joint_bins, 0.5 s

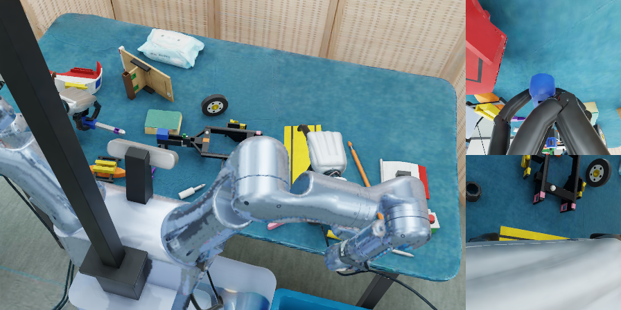R joints 15 -84 2 -77 -97 84 -2, 345 -266 152, 29 61 -74, 81 26 52, 105, tips -15 69 138, -23 160 143, -25 80 84, -39 82 69, -57 80 62. L joints -29 -74 -5 -95 46 54 41, 365 332 47, -3 -45 -89, 100 -8 0, 23, tips 25 94 113, 55 113 138, 46 80 85, 53 84 62, 67 80 48. Camera -353 -277 1058, 57 15 -80, 27 -96 1

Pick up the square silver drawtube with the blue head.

128 128 128 128 128 128 128 255 128 128 128 128 128 128 128 128 128 128 128 128 128 128 128 118 127 123 103 99 145 153 0 128 128 128 128 128 128 128 128 128 128 128 128 128 128 128
